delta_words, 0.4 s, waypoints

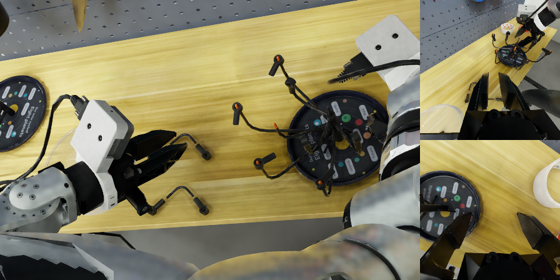R 2 681 351, -18 87 46, 89 -6 46, 82. L -251 587 297, 65 52 56, 66 -1 -75, 17. Camera 697, -30 85 43, 94 33 0

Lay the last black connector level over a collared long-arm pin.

R right 3 down 2 near 2 tipnear 1 cw 1 tipright 1 L left 93 down 19 away 16 tipnear 13 ccw 21 tipleft 10 open 5
